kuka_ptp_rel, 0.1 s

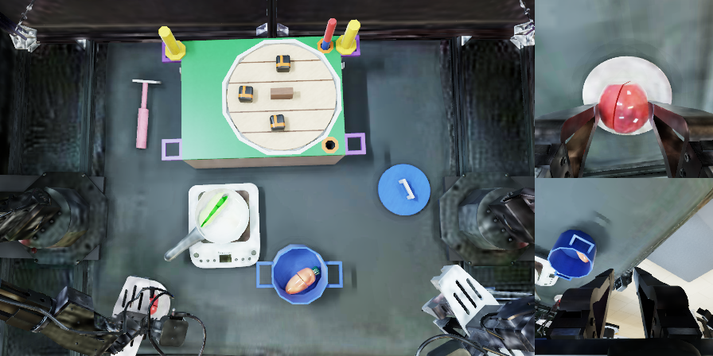R joints 35 -33 29 -1 72 0, -149 -256 252, -20 29 -94, -81 -58 0, 20. L joints -42 -1 43 0 47 -34, -185 274 30, 0 1 -100, -98 18 0, 43. Camera -1 0 851, 11 1 -99, 0 -100 -1

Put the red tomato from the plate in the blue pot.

R: GRIP(20.9)
L: PTP_REL {A1 0.17, A2 -0.12, A3 0.12, A4 -0.01, A5 -0.01, A6 -0.16}
L: GRIP(0.0)
